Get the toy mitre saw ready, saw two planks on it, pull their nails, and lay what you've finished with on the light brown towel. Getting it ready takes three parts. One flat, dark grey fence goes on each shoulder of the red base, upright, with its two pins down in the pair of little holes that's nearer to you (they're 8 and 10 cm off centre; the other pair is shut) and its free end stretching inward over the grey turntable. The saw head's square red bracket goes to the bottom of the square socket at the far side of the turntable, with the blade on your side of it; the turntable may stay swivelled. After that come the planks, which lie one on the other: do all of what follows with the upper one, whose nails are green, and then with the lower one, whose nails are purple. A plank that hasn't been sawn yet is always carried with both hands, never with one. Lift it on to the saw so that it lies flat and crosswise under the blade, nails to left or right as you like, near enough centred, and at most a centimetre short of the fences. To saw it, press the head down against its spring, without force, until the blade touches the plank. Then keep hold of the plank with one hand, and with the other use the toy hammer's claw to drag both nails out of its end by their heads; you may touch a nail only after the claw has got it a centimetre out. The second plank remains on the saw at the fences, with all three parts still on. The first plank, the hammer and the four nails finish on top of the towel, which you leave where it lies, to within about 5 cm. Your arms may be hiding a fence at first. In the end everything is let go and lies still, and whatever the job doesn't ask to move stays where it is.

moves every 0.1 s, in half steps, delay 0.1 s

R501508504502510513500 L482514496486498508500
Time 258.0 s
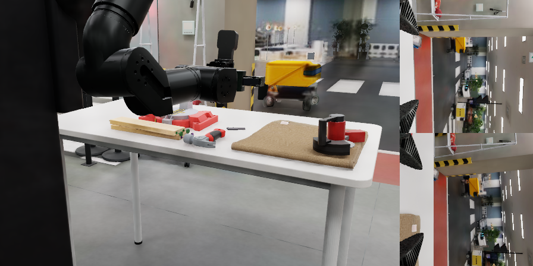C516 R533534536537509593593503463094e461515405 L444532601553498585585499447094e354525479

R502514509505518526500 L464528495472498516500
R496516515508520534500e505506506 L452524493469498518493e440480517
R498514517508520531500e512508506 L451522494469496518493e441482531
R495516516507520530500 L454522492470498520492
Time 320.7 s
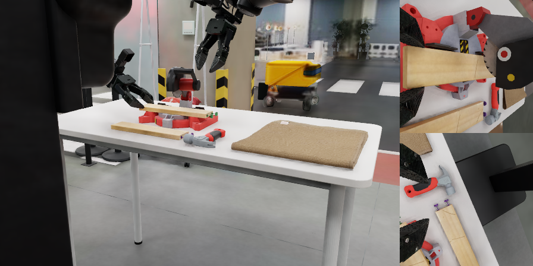C516 R502533539465590475438497578058e547468475 L451572598573557463454500411061e361492563

R510562480500482497500e494508509
R508570477499480498500e492508513
R508544484500488497500
R508542487500488497500
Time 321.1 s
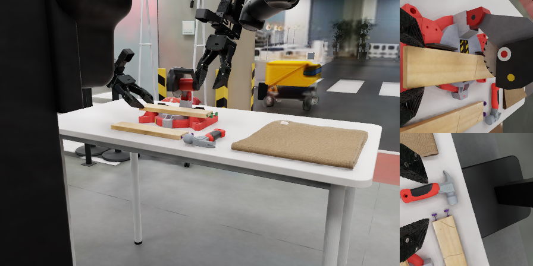C516 R504545534470591472429498570058e546471476 L451572598573557463454500411061e361492563

R508556484500484497500
R506572478499482498500
R504548485499488498500
R503544488499488498500e491506514
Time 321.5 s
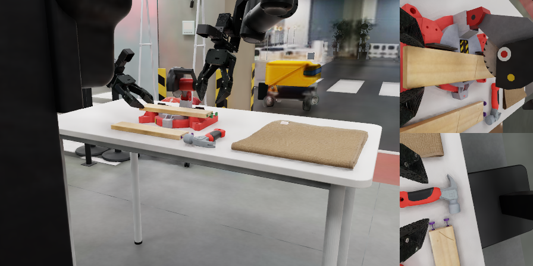C516 R506556531474592469422499562058e544474478 L451572598573557463454500411061e361492563

R504546489502486499500e489506518
R509548486500486497500
R506538491499490498500
R501528492500494500500
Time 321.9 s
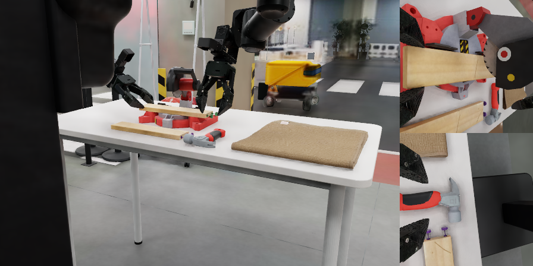C516 R507565529478592467417500556058e542476480 L451572598573557463454500411061e361492563

R499524496
R500520497500498500500
R502516499
R500514500
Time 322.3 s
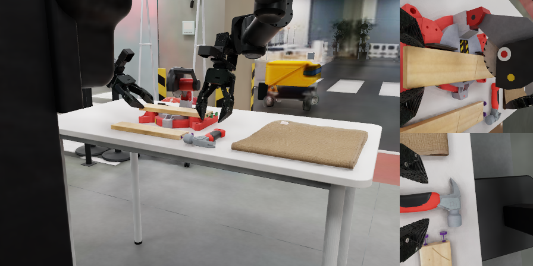C516 R507570528479592467416500554058e541479481 L451572598573557463454500411061e361492563

R500514500500496500500
R499514498
R500514500
R500508500
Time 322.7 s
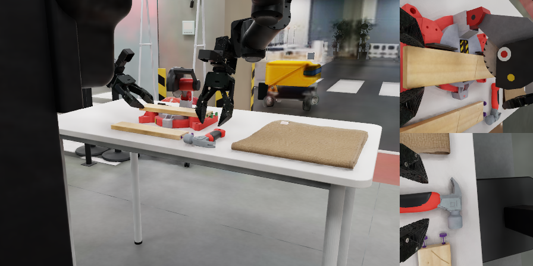C516 R507573528479592467415500553058e540480482 L451572598573557463454500411061e361492563

hold
hold
hold
R496516501
R493534500
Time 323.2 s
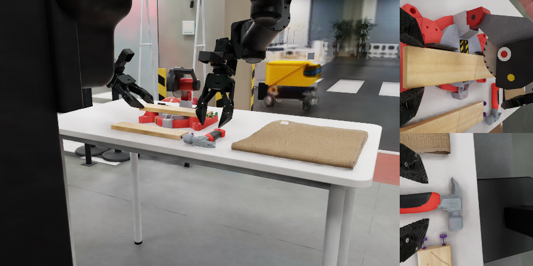C516 R507574528479592467415500553058e539481483 L451572598573557463454500411061e361492563

R494542499
R497540500
R499522498500500500460
R499506498500500500460
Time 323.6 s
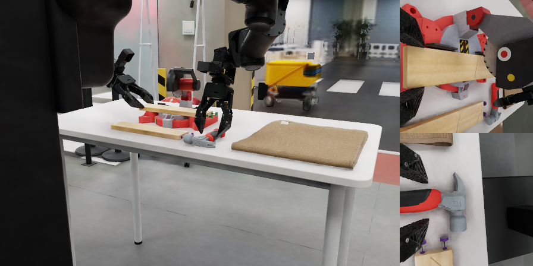C516 R506582528479592467415500552055e536484485 L451572598573557463454500411061e361492563

R500500500500500500460
R503500500500500500464
R503500500500500500463
R503500500502500499463
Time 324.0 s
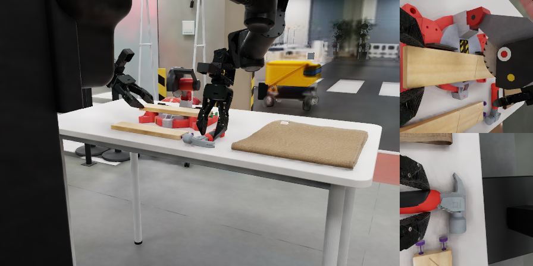C516 R506582528479592467415500552037e536484485 L451572598573557463454500411061e361492563

R501480502
R501460502
R504446502
R504446502
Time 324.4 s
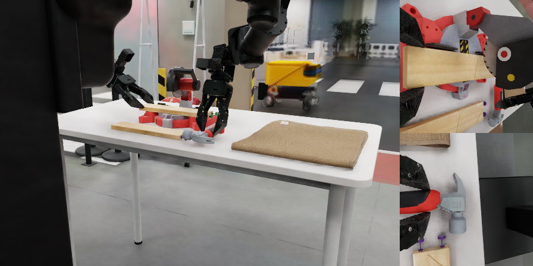C516 R506577527480592467415500552037e538483483 L451572598573557463454500411061e361492563

R502466503
R504486505
R504498502
R504498502
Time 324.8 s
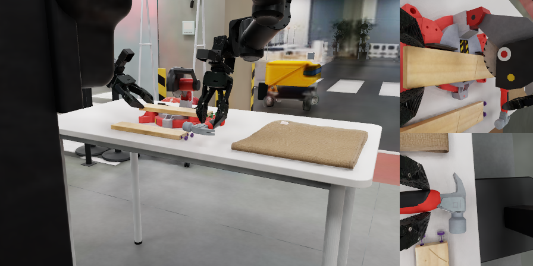C516 R506572527480592467415500552037e540480482 L451572598573557463454500411061e361492563

hold
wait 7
R505480506498512501490
R508460514497522500490
R515456524499532498490
